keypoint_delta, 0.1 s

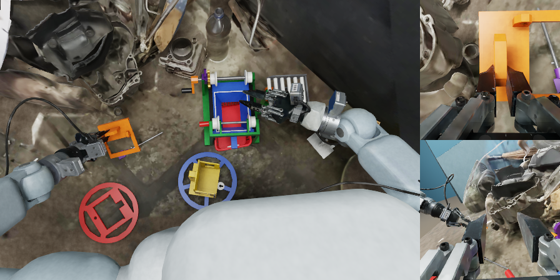R 94 856 307, -95 5 29, 29 35 89, 34. L -320 1031 253, 38 70 60, 27 54 -80, 10. Camera 1194, 0 98 22, 100 0 0

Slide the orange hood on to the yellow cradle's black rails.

R491502478503479517509495517 L533491492499479526505487507
